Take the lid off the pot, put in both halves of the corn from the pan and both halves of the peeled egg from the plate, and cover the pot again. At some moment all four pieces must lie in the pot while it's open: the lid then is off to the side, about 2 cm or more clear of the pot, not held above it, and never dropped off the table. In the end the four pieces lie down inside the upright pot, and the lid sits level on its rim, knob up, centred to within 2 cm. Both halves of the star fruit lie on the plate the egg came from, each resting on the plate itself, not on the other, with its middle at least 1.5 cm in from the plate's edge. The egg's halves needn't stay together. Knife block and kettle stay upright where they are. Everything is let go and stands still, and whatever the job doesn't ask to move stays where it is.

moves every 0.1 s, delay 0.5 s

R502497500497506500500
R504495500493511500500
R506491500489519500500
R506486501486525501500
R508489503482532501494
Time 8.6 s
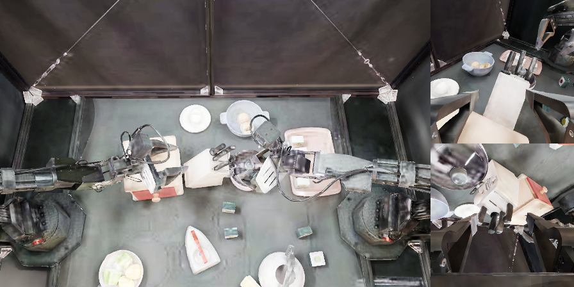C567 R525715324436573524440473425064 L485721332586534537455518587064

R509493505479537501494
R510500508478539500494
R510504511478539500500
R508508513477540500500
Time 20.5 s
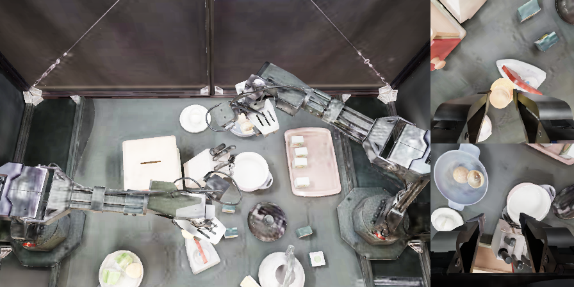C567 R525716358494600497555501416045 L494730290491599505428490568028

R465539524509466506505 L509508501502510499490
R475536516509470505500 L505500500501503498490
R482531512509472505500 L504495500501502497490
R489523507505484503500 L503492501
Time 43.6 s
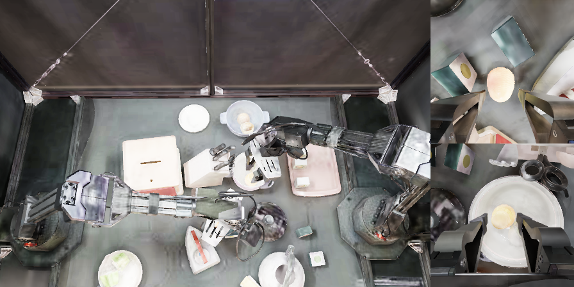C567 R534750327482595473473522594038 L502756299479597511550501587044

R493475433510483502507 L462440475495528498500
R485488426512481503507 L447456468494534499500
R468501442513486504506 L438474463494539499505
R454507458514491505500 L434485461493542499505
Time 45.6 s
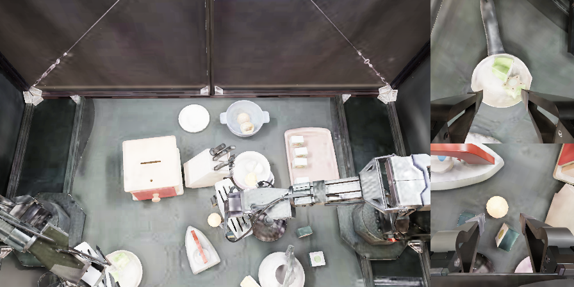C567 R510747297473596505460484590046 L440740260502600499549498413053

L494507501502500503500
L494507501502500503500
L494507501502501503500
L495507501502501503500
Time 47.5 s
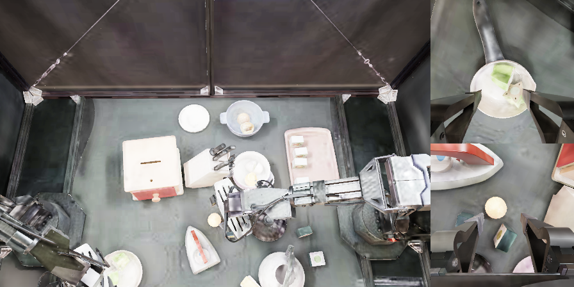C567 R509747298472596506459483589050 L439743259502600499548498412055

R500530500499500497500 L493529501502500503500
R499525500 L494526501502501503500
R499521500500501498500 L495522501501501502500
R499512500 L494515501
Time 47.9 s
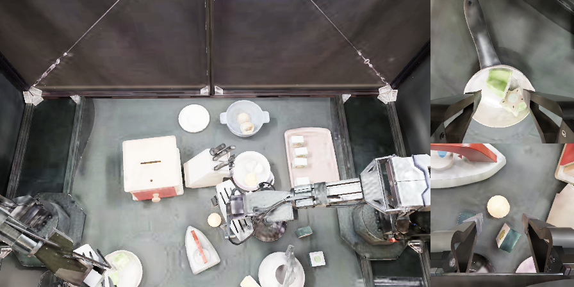C567 R510749297471595506459482589052 L438748260499600501548501412055

R500506500 L493510502
R501504500500501500460 L493507503502500503460
R501504500499501500460 L493507503502500503460
R502504500499500499461 L493507503502500503460
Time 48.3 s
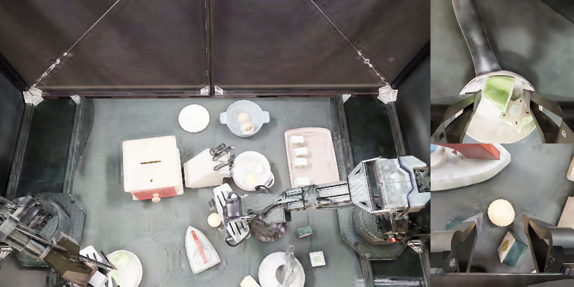C567 R509757297472596506458483589052 L438756260500600501547501412055

R503504500500500499469 L493506502502500503460
R503504501500501499469 L493506502502500503460
R503504500500501498469 L493507503502500503460
R501494500500501500490 L495496502502500502490
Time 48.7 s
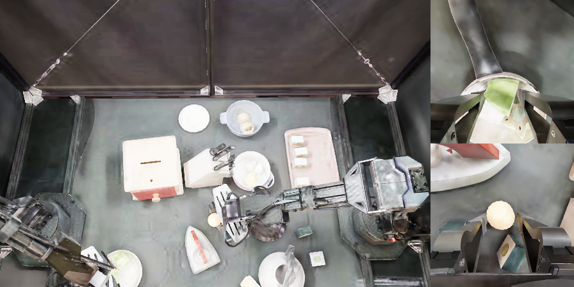C567 R508757297471596506459482589032 L438757259500600500547500412041

R498482500 L496486502
R507467500 L498468502501499502490
R516453498 L500454502
R535448501497502502490 L507447517501490501490
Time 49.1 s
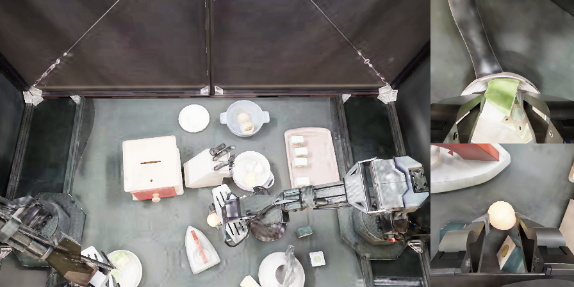C567 R508757297471596506458482589031 L438757259500600500547500412040

R552449504495503502490 L514446533501481501490
R564463517493509501490 L523455550501472502490
R569476530491514501490 L528463559501468502490
R557490548490520502490 L531471565501465502490
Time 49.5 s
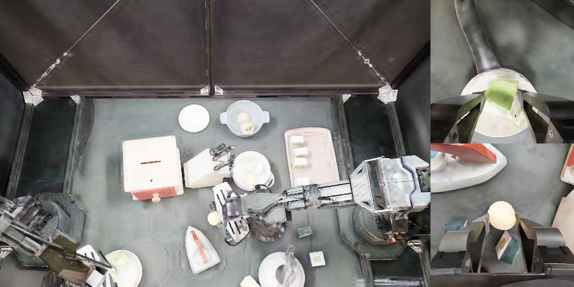C567 R509751297471596506459482590031 L438749260499600500547501412040

R543497558490525502490 L532475566500465502490
R525506560490525503490 L533479567500468502490
R512512556491522503490 L534481566500470502490
R500521541492516503490 L535482566500473502490
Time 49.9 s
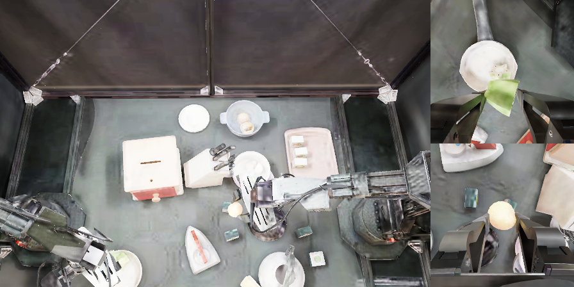C567 R525732301467594502465486593031 L443731272499600500566501425040

R492527530492511503490 L535484567500475502490
R489524517495506502490 L535487568500477502490
R490520511497504501490 L536489568500479501490
R494513504 L536494569499481501490
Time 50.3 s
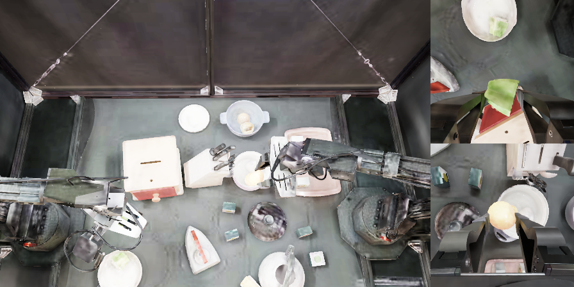C567 R536729322463593502493495600031 L454722296500600500590500457040

R496507501 L537498569499483501490
R499505500 L537505569499485501490
R500505499 L536511568499487500490
R500504500 L535520566500488500490
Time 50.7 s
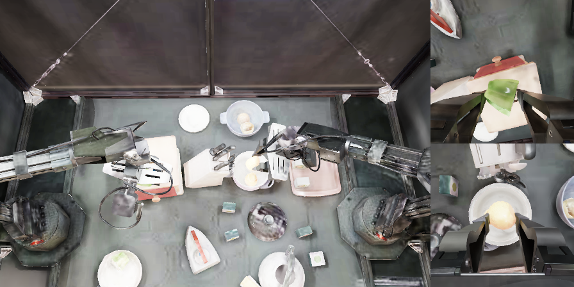C567 R534736332460592501505501600031 L465715321499600500599501485040

R500504499 L534527565500489500490
R500504500 L532535561499491500490
R500504499 L530540558500492500490
R500504500 L524544546500493500490
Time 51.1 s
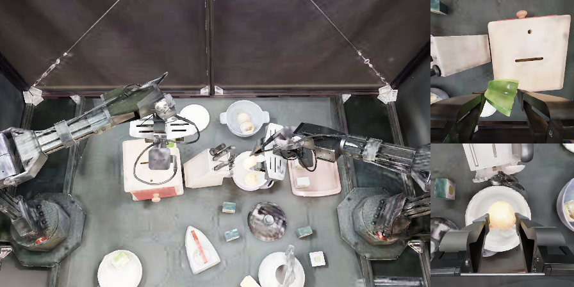C567 R533737333460591501506502600031 L477715346499600500600501504040

R500504500 L519546535500495500490
R500504500 L514542523500497499490
R500504500 L510537515
R500505499 L507528510500498499490
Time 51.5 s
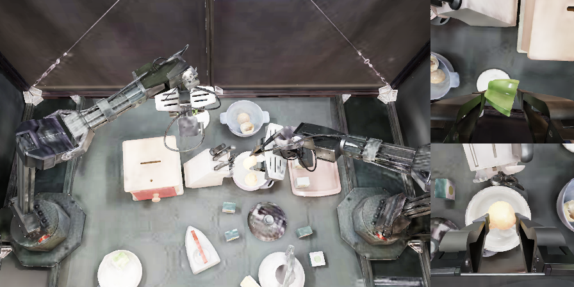C567 R533737333459591501506502600031 L488725369499600500599501516040

R500503500 L506520506
R500502500 L503510504
L502502502
R500502500 L502498501
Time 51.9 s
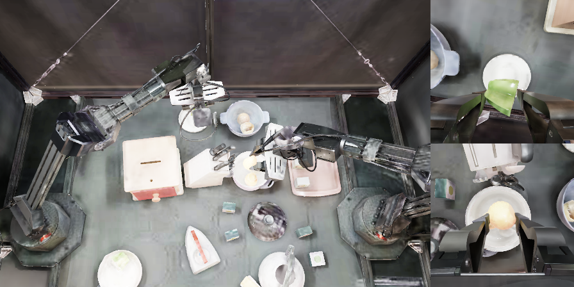C567 R533737332460591501506502600031 L493742381498600499598502521040

R500502500 L502497500
L502498500
L502498499
L502498500
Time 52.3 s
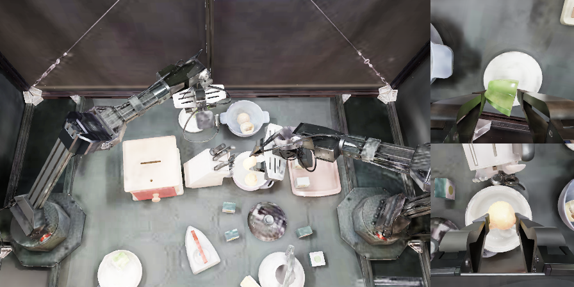C567 R533738332460592500506502600031 L494749383499600499598502522040

L502497501
L502497500
L501497500
L501497500
L501497499
L501498499
L500504498
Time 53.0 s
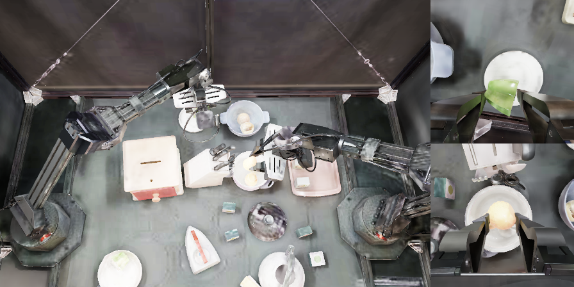C567 R533738332460592500506502600031 L495750383499600499598501522040

L499510498499499500490
L499514497
L499516498
L500514498
L501512499
L500507499500499500514
L500504498500499500508
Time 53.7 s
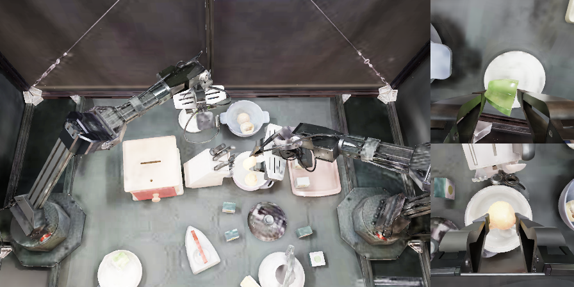C567 R533738332460592500506503600031 L495752383499600500598501522040

L500501498500499500506
L500499498
L500498498
L500498498
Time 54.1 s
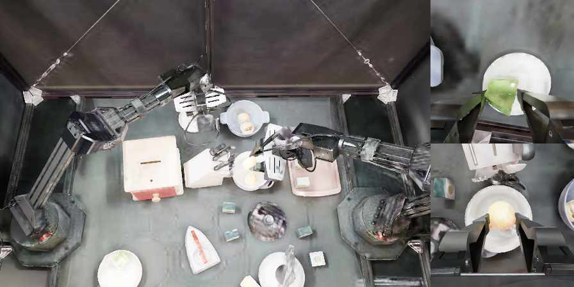C567 R533738332460592500506503600031 L495756383499600500598501522040

R499508497500499499490 L503488501501499498500
R498517494499498498490 L506478503502499497500
R496526494 L506459503502499497500
R495531494 L505443502502499497500
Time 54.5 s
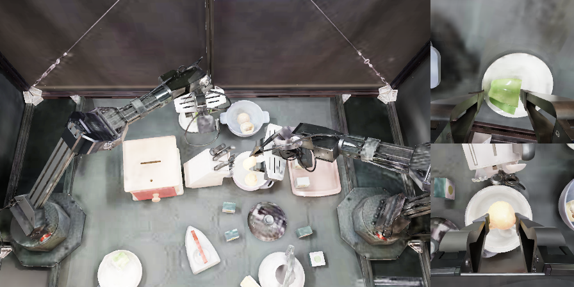C567 R533738332460592500506503600031 L495757383499600500598501522048

R495530495 L493432487500500500500
R496526496 L482426473500500503500
R497520496 L470431458499500505500
R498516496500499500490 L462441446498501507500
R500511496500499500514 L456453439498503507500
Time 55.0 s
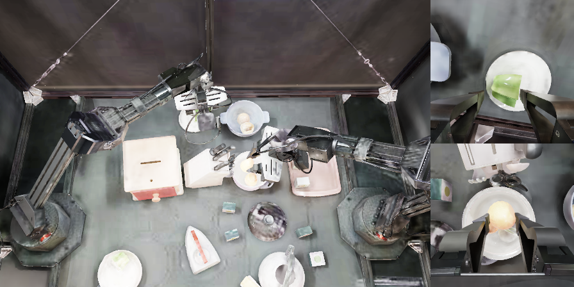C567 R531743332461592499506503600031 L496752384500600500598500522048

R502507496500498499512 L452460438498503507500
R503505494500498499509 L455471434498505507504
R504505495 L458479431499507507500
R505494495 L463491427499511507500
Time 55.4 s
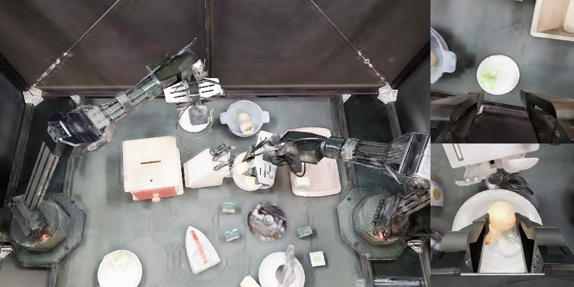C567 R528751332460592500506503600031 L486729373493600498597507522048

R507485497501498500500 L467497425499513507500
R511468495 L471505424500516508500
R516457493 L473510424500518508500
R524458472501490497500 L477515424501521508500
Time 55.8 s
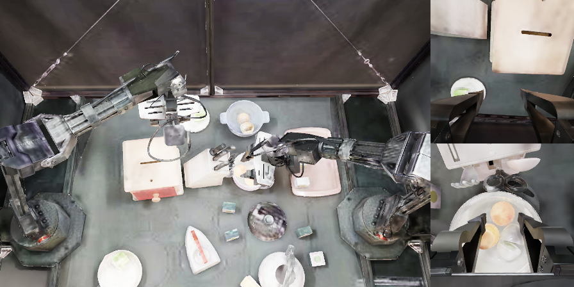C567 R528752333460591500506503600041 L473719354486599496597515518050

R530465454502481494500 L478518425501523508500
R531484437503470491500 L480521425502526508506
R530500429503463490500 L480522426503527508506
R525519438503462489500 L480522427504528508500
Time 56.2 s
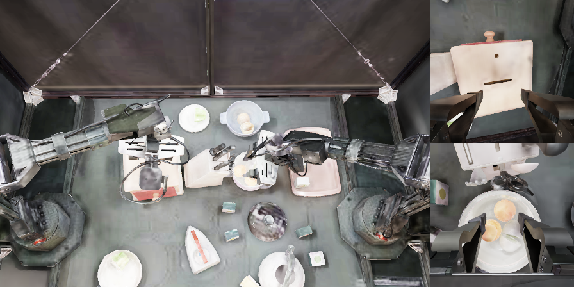C567 R530745331459591500505502600041 L463718328477597498597523501051

R521529449504464489500 L481523429504529507500
R515534464503470490505 L482524436505527508500
R511536473503474491505 L482526443506524508500
R508530483502484494500 L482526457505518506500
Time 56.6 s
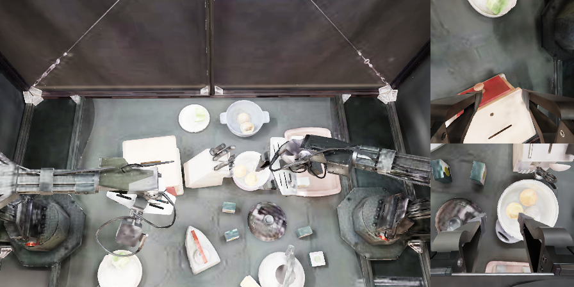C567 R539734316466594493480500598041 L457724302470595508591531473054

R506524488501492496500 L483526466504515505500
R507515493500497497500 L486525482503509503500
R506509496500498498500 L487523493503504503500
R506506498 L491516500502501503500
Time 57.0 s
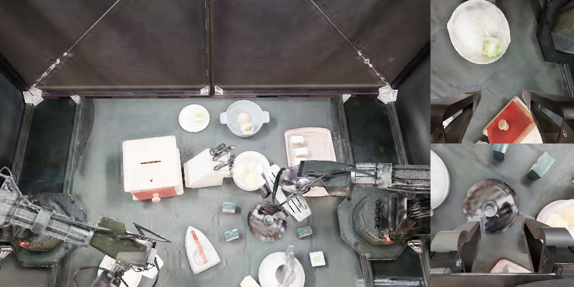C567 R545742300480597486443500582044 L453730277469592522575538446056

R506506497 L494510502502500503500
R506506497 L495506501502500502500
R506505497 L495505501502500502500
R506505497500498498500 L495504501502500502500
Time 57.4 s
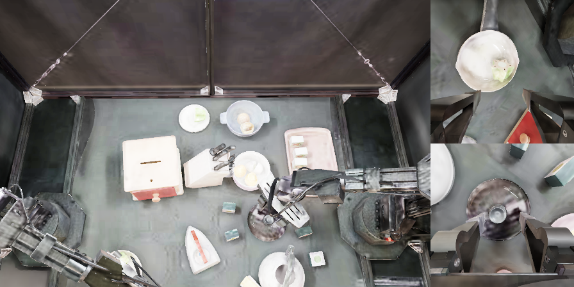C567 R545747297484598486436501577046 L449738266471591530564542435056

R506505497500498498500 L495504501502500502500
R506505498 L495504501502500502500
R506505497500498498500 L495504501502500503500
R505505498 L495504501502500503500
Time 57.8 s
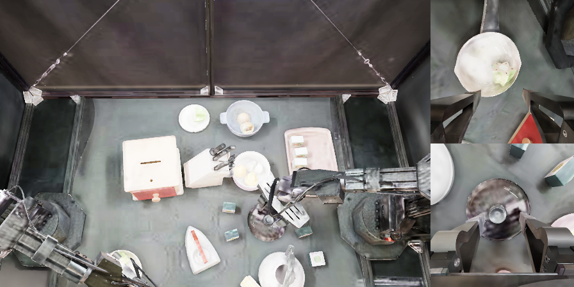C567 R545748297484598486436500577046 L449740266471591530563542435056

R505504498 L496504501
R505504499 L496504501
R504503499 L496503501
R504503499 L496503501
R503503499 L495503501
R504503499 L496503500
R504503498 L496503500
R504503498 L496503501
R504503498 L496503501
R504503498 L496503501
R503503499 L496503500
R504503499 L496504500
R503503499 L497503500
R504503498 L497502500
R504503498 L497502500
R503502499 L497502500
R503502499 L497502500
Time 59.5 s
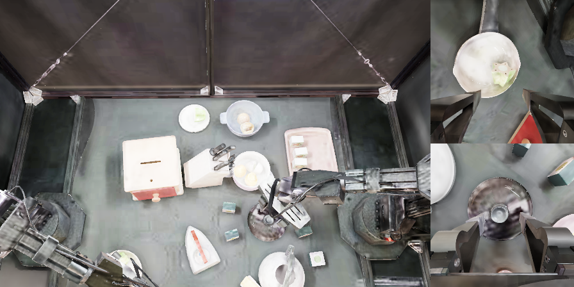C567 R546748297485598486435501576046 L448740266470590531563543435056

R503503499 L497502500
R503503499 L497502500
R503503499 L497502500
R503503499 L498501500
R503503499 L498501500
R503502499 L498501500
R503503499
R503502499
R503502499
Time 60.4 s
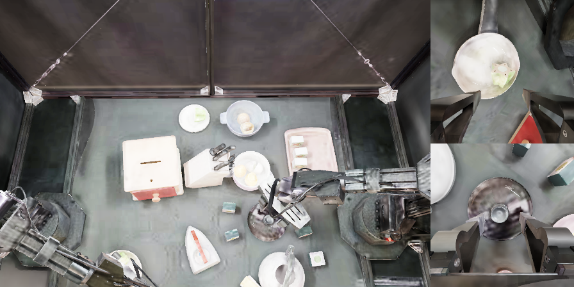C567 R546748297485598486435501576046 L448741266469590531563544436056

R503502499 L498506503501500500505
R503502499 L496512506501499501505
R503502499 L496515506
R503502499 L495516507
R505508498500499498500 L496516507
R508514498499499497500 L496517508
R507517498 L496517508
R504517498 L497516509
R502514498 L499513507
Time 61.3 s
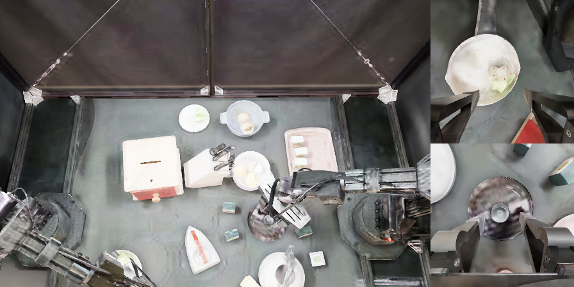C567 R546749297485598486435501576046 L446744267468589532562545436061

R501511498 L500511506
R501507498 L500507505
R502504498 L501503504
R503503498500499500460 L501501504500499499460
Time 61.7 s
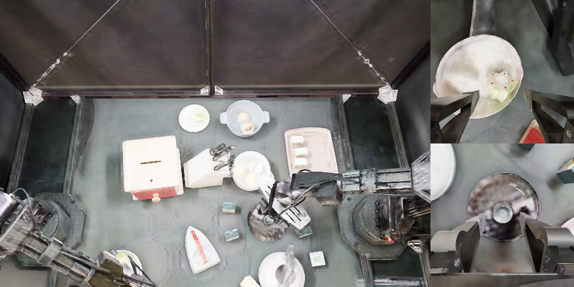C567 R548752297487598485434503575046 L443750269468589532562545436061

R503503498500499500460 L502501504500499499460
R504503498500500499468 L501500504500499500460
R504503499500500499474 L502500503500499499460
R504503499500499499474 L502500503500499499460
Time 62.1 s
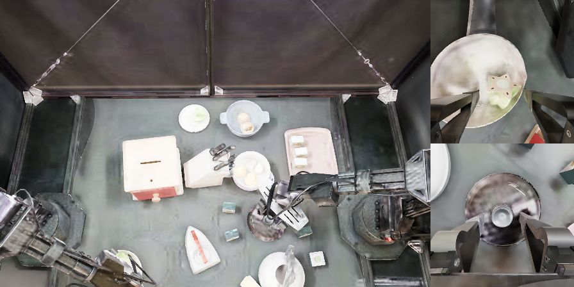C567 R547755296487598485435503576046 L443753269468589532562545436061

R505503498500499498474 L502500503500499500460
R503495498500499499490 L504490500500499499490
R502486499 L505481497499499498490
R501470501 L508463499499498496490
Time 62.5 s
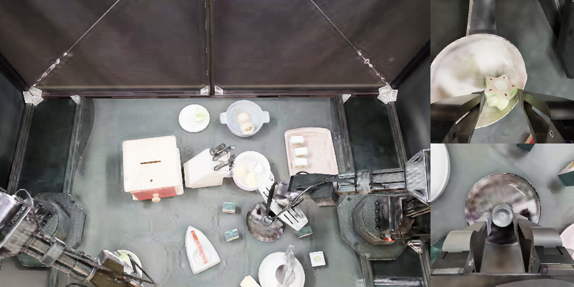C567 R546755296486598485435502576027 L443754270468589532562545436041

R498456504 L510449501499496494490
R497447518500508502490 L515442522502479489490
R495443532501517502490 L521441541505464484490
R494455549501524501490 L526443557507453482490
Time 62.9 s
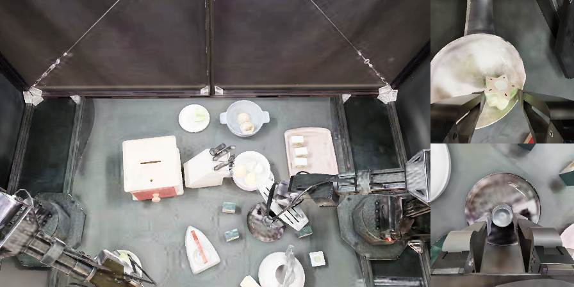C567 R548754296488598485434503575027 L442752270467589533562546436040

R493467558501527501490 L527446561508451481490
R491482558501526501490 L528453565508451482490
R490492554501523501490 L529458567508452483490
R489501542500519501490 L531467572510453483490
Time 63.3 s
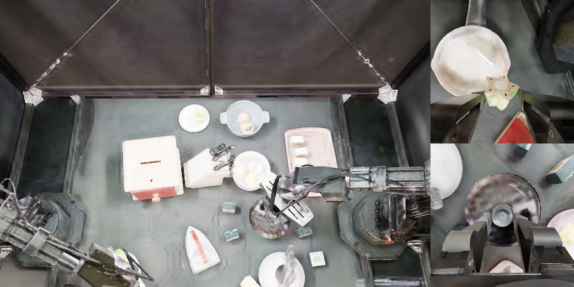C567 R547741299487598486437503578027 L444737273469590530574542448040

R488506535500516501490 L531474574511453483490
R489507525501510501490 L532484576512454484490
R490506518501504501490 L533489578513455484490
R494502510 L534495579513458483490
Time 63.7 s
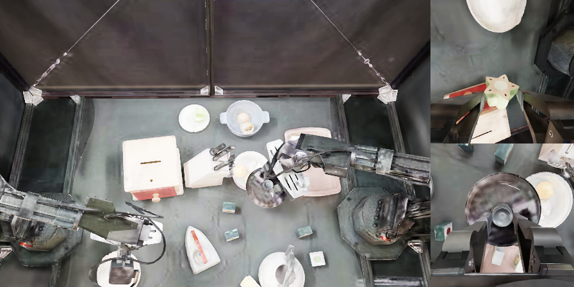C567 R544731317483598491464502593027 L452720294471593523596528505040

R496499506 L534498580514460484490
R497497504 L533501580514463484490
R497496504 L532502580514465484490
R498496504 L531507579515465483490
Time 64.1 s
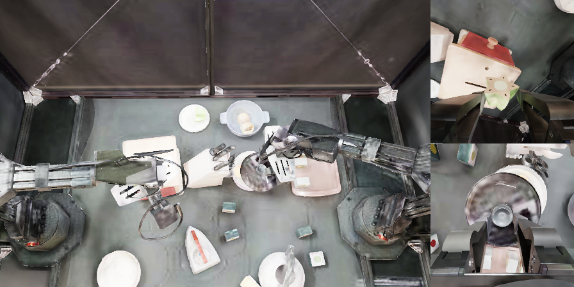C567 R540734327482598494480502598027 L460713319475594521579507561040

R498497504 L530512578516465482490
R498497504 L526522565514471483490
R498496504 L521530554513477485490
R498496504 L515531537511483487490
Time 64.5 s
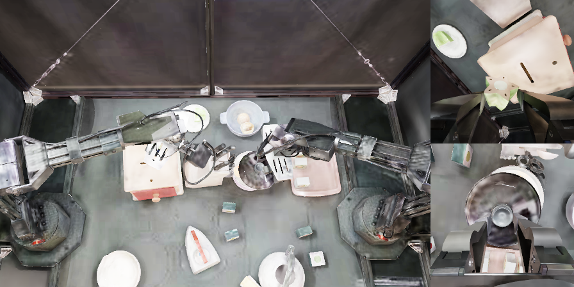C567 R539735328482598494480502598027 L470715345478594525540485590040

R498496504 L510528527510486489490
R499497503 L506521518507492493490
R499497503 L504515515504496496490
R498497502 L500506512503498497490
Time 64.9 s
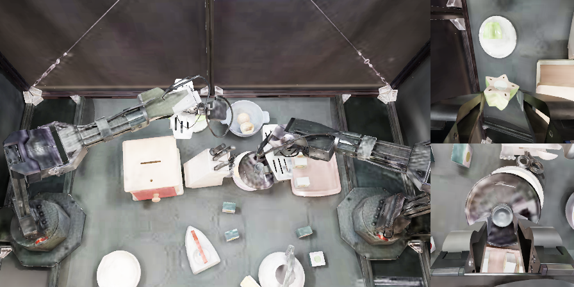C567 R539735328482598494480502598027 L479727369482593533494465594040

R499497502 L499498510503498497490
R498497502 L499493509503498497490
R498497502 L499492508502499498490
R498497502 L500492508502499498490
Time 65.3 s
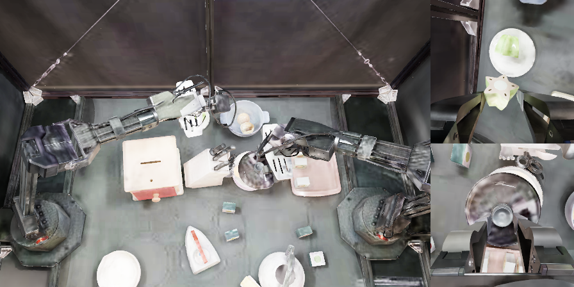C567 R539735328482598494480502598027 L481737374485591538481460590040

R499497502 L499492508502499498490
R499497502 L500491507502499498490
R499497502 L500491508502499497490
R499498502 L500491508502499498490
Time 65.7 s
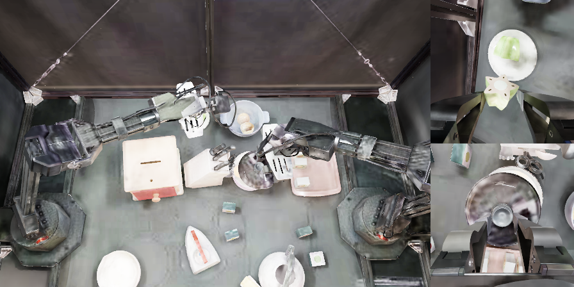C567 R539735328482598494480502598027 L481739374485591538480459589040

R499497502 L500491508502499498490
R499498501 L500491508503499498490
L501490508503499497490
L501490509503499497490
L501490508503499497490
L500491508502499497490
L500491508502499497490
L500491507502499497490
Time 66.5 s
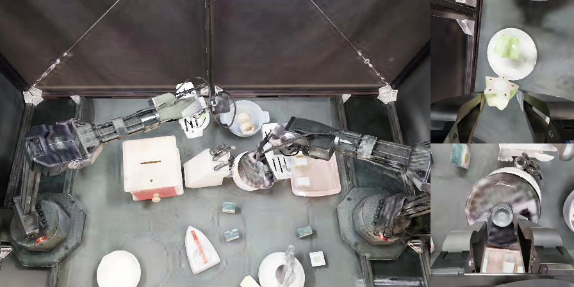C567 R539734329481598494480502598027 L481740374485591538480459589040

R499504501 L500490508503499498490
R498509502 L500490508503499498490
R497512503 L500490508503499497490
R497513503 L501491507502499497490
R497513502 L500499507498500496490
R496512501 L499509507493501495490
R496510501 L498518509490502494490
R497509501 L499521510488502493490
R496507501 L501521510489502493490
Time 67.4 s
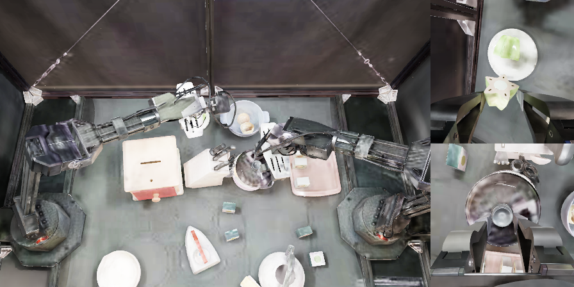C567 R537736330480598495480501598027 L481740374485591538480459589040

R497506501 L503519509489502492490
R498504500 L505513510493501492490
R498502500 L506506511496500492490
R499503500500500499520 L505500510499500495514
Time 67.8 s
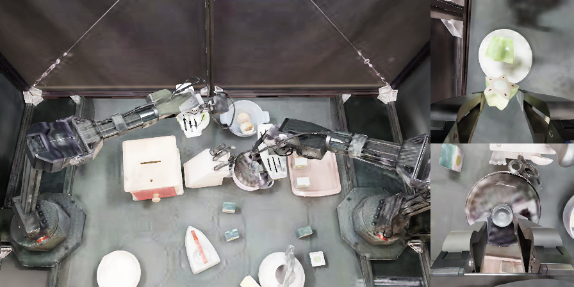C567 R536739331481598495481501598027 L481747374490596526481472594040

R500503499500500499520 L503500508500499497513
R501502499500500499516 L502500507501500498511
R501502499 L503493508502500497500
R500502499 L503492508502500497500
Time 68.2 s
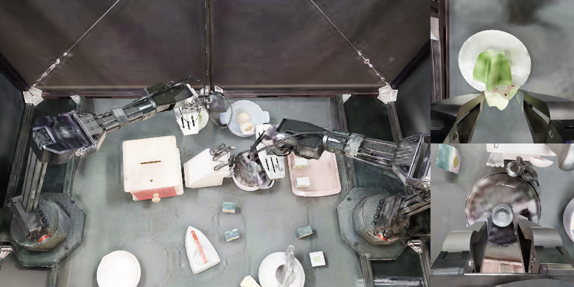C567 R535740331480598495481501598027 L481754375496599516482484597040

R500502499 L502491509502499497500
R500502499 L502492509502500497500
R500492500500500501500 L504480510504500496500
R499482501 L506470511505500495500
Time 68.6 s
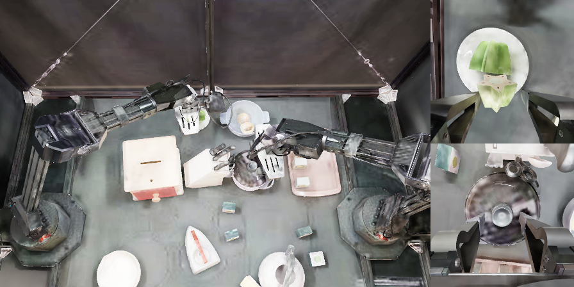C567 R535741331481598495480501598045 L482756375498599513481487597052

R511472496 L503451509504499495500
R523466490 L501431507505498495500
R537472483 L475430507504494495500
R548483478 L450438508504490496500
